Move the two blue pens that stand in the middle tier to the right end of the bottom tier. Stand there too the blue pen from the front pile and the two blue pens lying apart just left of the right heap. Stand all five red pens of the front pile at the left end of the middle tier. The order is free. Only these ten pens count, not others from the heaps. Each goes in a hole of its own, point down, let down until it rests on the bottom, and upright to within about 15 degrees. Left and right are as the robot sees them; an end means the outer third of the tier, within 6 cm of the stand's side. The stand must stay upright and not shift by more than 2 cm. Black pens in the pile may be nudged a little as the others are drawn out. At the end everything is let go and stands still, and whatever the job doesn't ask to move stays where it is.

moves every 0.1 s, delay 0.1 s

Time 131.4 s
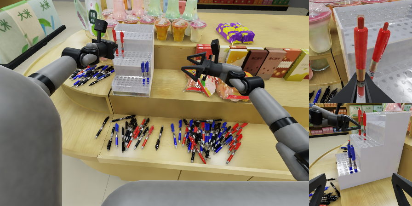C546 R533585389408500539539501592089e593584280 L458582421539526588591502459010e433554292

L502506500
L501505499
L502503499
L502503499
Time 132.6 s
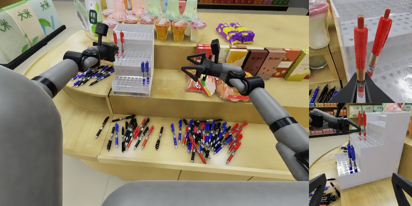C546 R533585389408500539539501592089e593584280 L458585421540526588591501458010e434555292

L500499500500500500514
L500499500500500500509
L500499500500500500506
hold
hold
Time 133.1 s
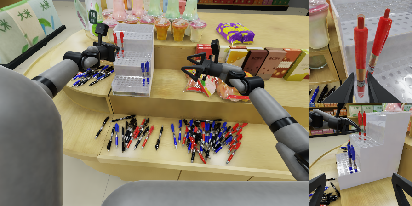C546 R533585389408500539539501592089e593584280 L458585421540526588591501458018e433555292

hold
L500499498
L498499495
L495500487499500500500
L490499481498499501500
L487503472496498502500
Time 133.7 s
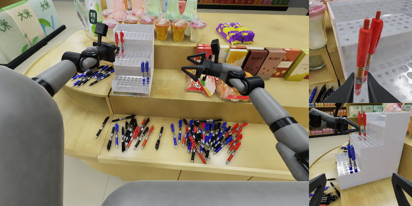C546 R533585389408500539539501592089e593584280 L458584418542526587590501457018e431555290

L488507465494498503500
L488507471494498503500
L490509472493497503507
L496509468492497503507
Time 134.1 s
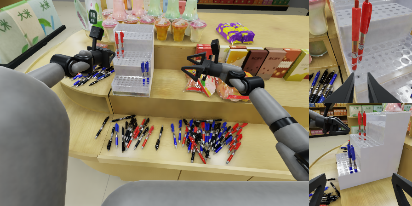C546 R533585389408500539539501592089e593584280 L455585405539533586591501458020e421551280

L499512463492498503500
L494508477495498502500
L497512479494498503500
L504516473492498503500
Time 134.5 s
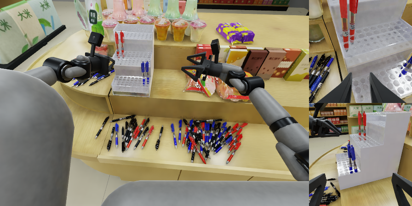C546 R533585389408500539539501592089e593584280 L456589395537541583591501459024e417546274

L509519466491498503500
L502513479494498502500
L504514482494498503500
L509519477493498503500
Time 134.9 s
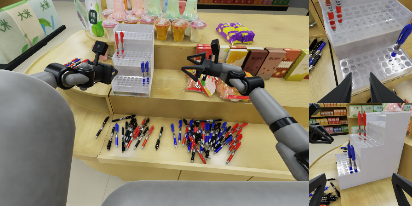C546 R533585389408500539539501592089e593584280 L459595386534550580592501460024e415544271

L515523472491499503500
L507517481494498502500
L507516485495498502500
L511522482493498503500
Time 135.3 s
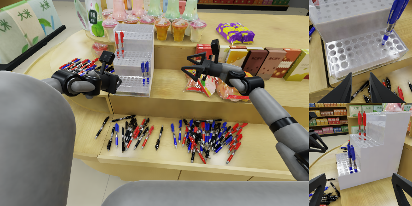C546 R533585389408500539539501592089e593584280 L464601378532556576592501461024e415544270

L518528478491498503500
L515519485494499501500
L515518487494499501500
L514524486493499503500
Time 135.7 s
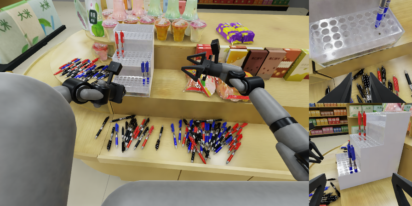C546 R533585389408500539539501592089e593584280 L468611372527565571593502463024e416548271

L520529483492499502500
L514522487494499501500
L509521492494498503500
L509521496494497504500e530448537
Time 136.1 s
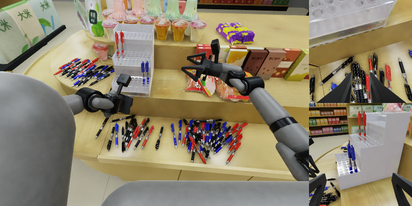C546 R533585389408500539539501592089e593583280 L475623365527572564592499462024e419550274

R499497499e501500500 L515518496495497504500e540444544
R498497498e504506500 L509500507500499504500e531460531
Re504509501 L505502516501499505500e525485523
R504509502 L507520508498499504500
